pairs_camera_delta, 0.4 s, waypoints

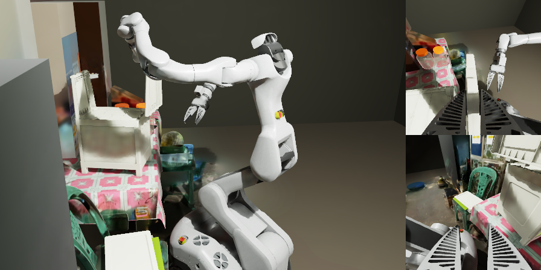R -68 -79 2218, -38 78 -50, -89 -15 44, 61. L -260 -333 2013, 24 46 86, 96 1 -27, 29. Base. Camera 945, 0 -94 -34

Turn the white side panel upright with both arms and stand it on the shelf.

R: position x=-2 y=-3 z=-1 rotation rx=+0.0 ry=-0.2 rz=+0.3 grip=+2 | L: position x=-74 y=-16 z=+26 rotation rx=+0.0 ry=-5.6 rz=-1.8 grip=-29 | base forward=+0 left=+0 turn_left=+0.0
